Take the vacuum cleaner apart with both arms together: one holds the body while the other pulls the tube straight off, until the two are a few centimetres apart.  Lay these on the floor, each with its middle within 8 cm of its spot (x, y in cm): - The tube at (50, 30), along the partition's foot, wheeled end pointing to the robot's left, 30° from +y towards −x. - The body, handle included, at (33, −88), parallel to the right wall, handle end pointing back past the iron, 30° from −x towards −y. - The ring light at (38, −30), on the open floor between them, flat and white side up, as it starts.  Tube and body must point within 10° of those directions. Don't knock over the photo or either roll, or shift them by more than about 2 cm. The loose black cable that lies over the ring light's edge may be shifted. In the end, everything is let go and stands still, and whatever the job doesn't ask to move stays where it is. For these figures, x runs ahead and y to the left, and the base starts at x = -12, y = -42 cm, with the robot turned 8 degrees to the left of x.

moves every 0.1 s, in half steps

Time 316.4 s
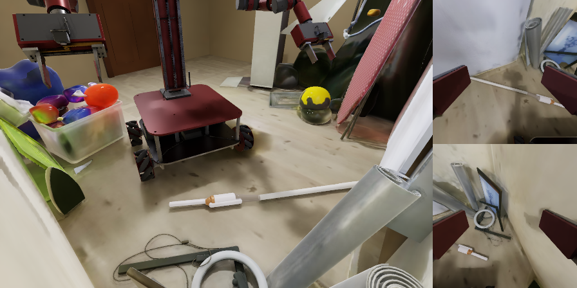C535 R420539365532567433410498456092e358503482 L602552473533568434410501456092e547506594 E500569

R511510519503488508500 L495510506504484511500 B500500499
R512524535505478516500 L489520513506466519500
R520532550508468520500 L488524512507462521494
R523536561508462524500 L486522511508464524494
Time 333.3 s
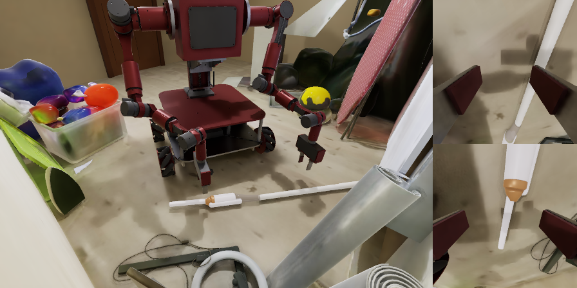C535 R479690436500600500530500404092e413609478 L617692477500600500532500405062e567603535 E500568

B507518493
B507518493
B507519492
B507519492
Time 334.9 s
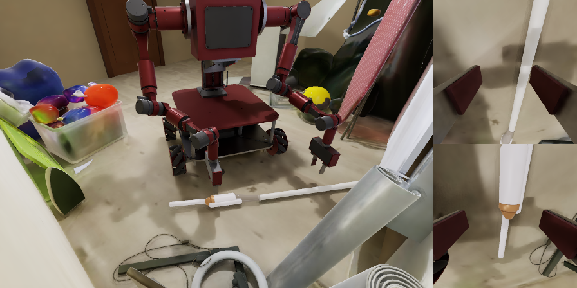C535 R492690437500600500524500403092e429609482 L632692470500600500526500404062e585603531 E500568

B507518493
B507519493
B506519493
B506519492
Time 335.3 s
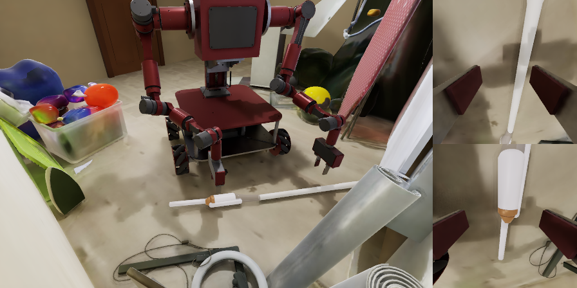C535 R496690437500600500523500403092e433609483 L636692468500600500525500403062e590603530 E500568

B506519492
B507518493
B507518493
B507518493
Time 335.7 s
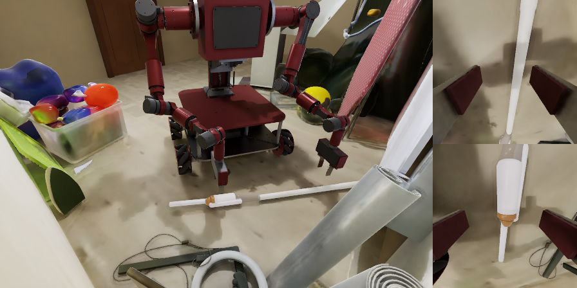C535 R499690437500600500522500402092e437609483 L640692466500600500524500403062e595603529 E500568

B506518493
B506519493
B506519493
B507519492
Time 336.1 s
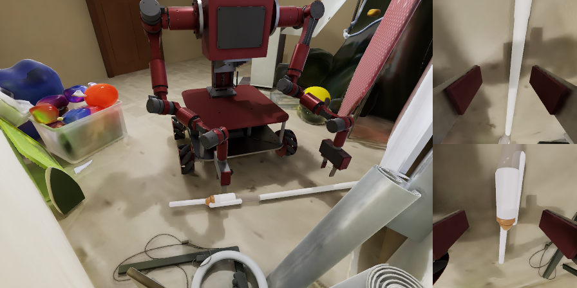C535 R502690437500600500521500402092e440609484 L643692465500600500523500403062e598603527 E500568

B507518492
B507518492
B506518493
B506518493
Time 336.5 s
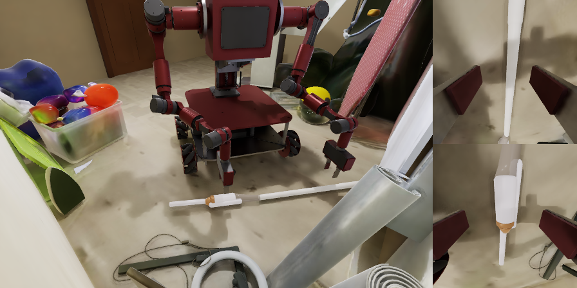C535 R505690437500600500519500402092e444609485 L647692462500600500521500402062e603603526 E500568

B506519493
B507519493
B505514495
B503509496
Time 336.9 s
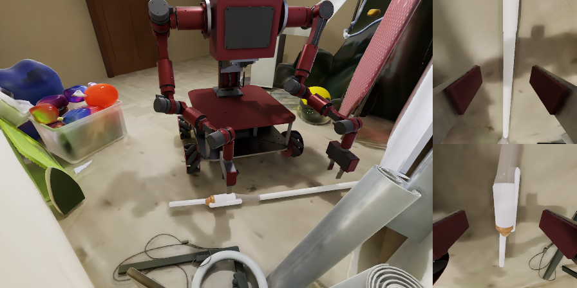C535 R508690437500600500518500402092e448609486 L650692461500600500520500402062e607603525 E500568

hold
hold
hold
hold
R502522499 L503522497
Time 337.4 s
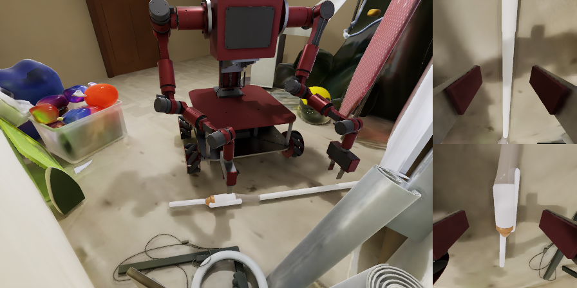C535 R509691436500600500518500402092e449609486 L650693460499600500519500402061e609603524 E500568

R504544499 L504544493
R504566499 L506562491500502498500
R506582499 L509578490
R502572500 L505570495
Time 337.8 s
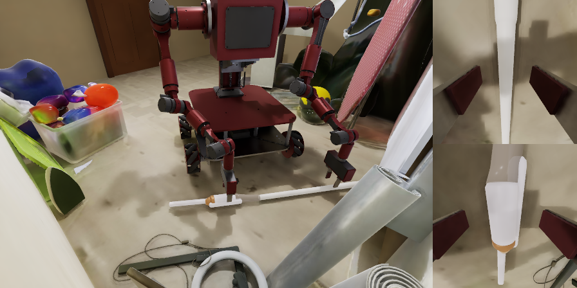C535 R509705436500600500517500402092e453608486 L650707459500600501518501402061e616602522 E500568

R504558501 L505558497
R502544500 L504544499
R500532500 L502532500
R500528500 L502528500
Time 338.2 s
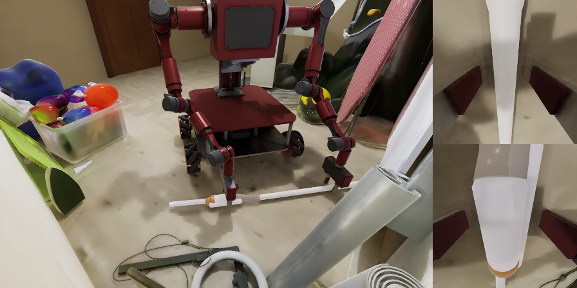C535 R509714436500600500517500401092e458606485 L650716459500600501518501402061e622601519 E500568

R502526500 L502526499
R502514500499500498460 L502514499498500500460
R502504500499500498460 L502502499498500500460
R500502500500500500460 L500502502500500500464
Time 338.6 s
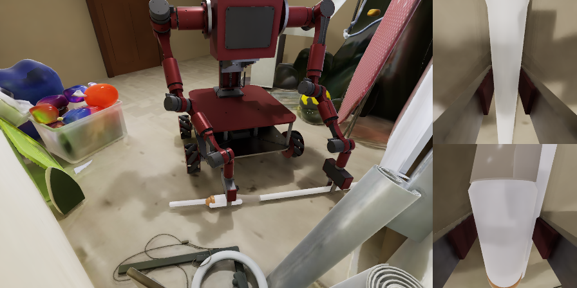C535 R510717436501600500517500402056e460606485 L651718457500600499518499402026e625600518 E500568

R500500500500500500460 L500500502500500500474
R500500500500500500460 L500500500500500500475
R500502500500500500460 L500502500500500500475
hold
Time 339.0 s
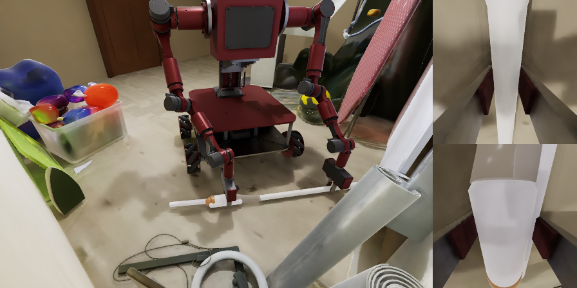C535 R510717436501600500518500402056e459606485 L651718458500600500518499402026e624600518 E500568

hold
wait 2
R488498497 L489498502
R477496494 L476498505
R470498495500498502490 L472498505502498500490
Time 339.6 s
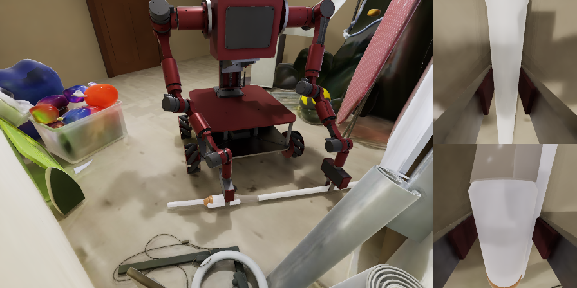C535 R508717436501600500518499402056e457607485 L649717458500600499518499402026e622601519 E500568

R474498496 L470498503
R473498493 L470498503
R473498493500498500490 L472498504500498500490
R475498494 L472498504
